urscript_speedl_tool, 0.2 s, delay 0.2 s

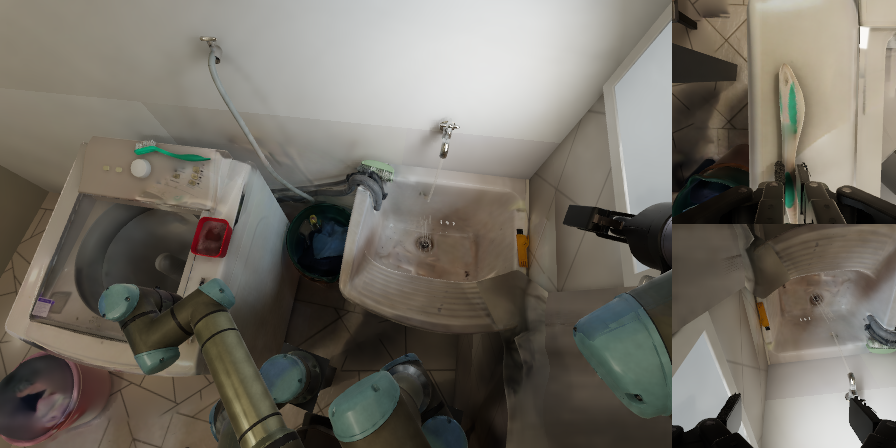R 338 488 186, 13 89 44, -94 -3 33, 87. L -507 975 157, 1 100 10, -98 -1 20, 12. Camera 1525, -9 92 39, 100 10 0

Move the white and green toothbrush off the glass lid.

speedl(in_tool([0.000, 0.000, 0.000, 0.00, 0.00, 0.00]), a=5) # right
rq_move(0) # right
speedl(in_tool([0.000, 0.000, 0.000, 0.00, 0.00, 0.00]), a=5) # left
rq_move(244) # left
